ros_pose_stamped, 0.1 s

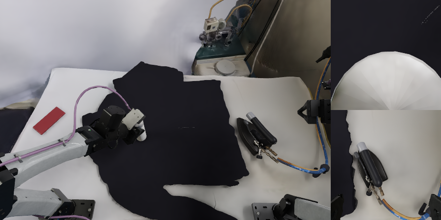R 277 -445 322, 48 0 -88, 1 -100 1, 90. L 310 150 122, 48 -49 -73, -71 -71 0, 48. Camera -6 19 816, 50 2 -86, 2 -100 -1
right_pose: {position: {x: 0.2771, y: -0.4453, z: 0.3219}, orientation: {x: 0.969, y: 0.006, z: 0.247, w: 0.004}}
right_gripper: {position: 0.0896}
left_pose: {position: {x: 0.3096, y: 0.1497, z: 0.1218}, orientation: {x: 0.859, y: -0.356, z: 0.341, w: 0.141}}
left_gripper: {position: 0.0484}

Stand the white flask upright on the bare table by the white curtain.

left_pose: {position: {x: 0.3164, y: 0.1593, z: 0.1567}, orientation: {x: 0.859, y: -0.351, z: 0.345, w: 0.140}}
left_gripper: {position: 0.0044}
